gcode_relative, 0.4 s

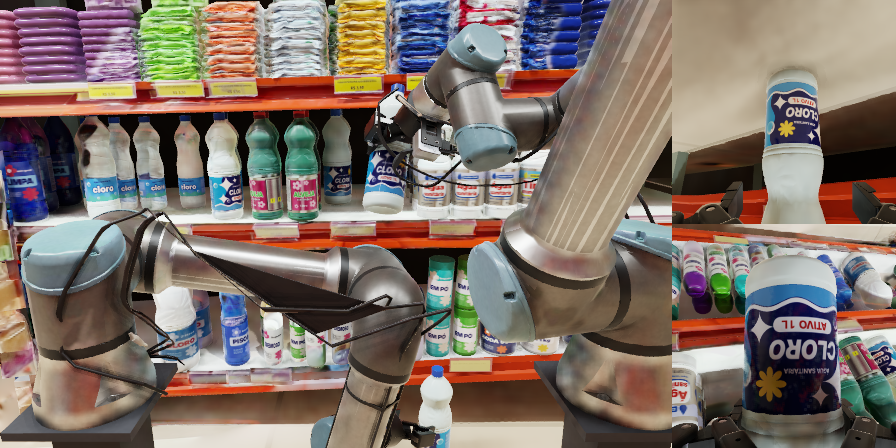R 371 -74 768, 77 36 -54, -24 93 27, 72. L 374 -137 161, 70 -59 -41, 65 76 0, 87. Camera -562 -4 861, 97 4 -24, 3 -100 -3

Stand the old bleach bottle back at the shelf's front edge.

T1 G91 G1 X50.4 Y48.5 Z-58.6 A2.3 B1.6 C15.5 S32.9
T2 G91 G1 X-0.3 Y0.2 Z0.4 A-0.3 B-0.1 C0.2 S87.4
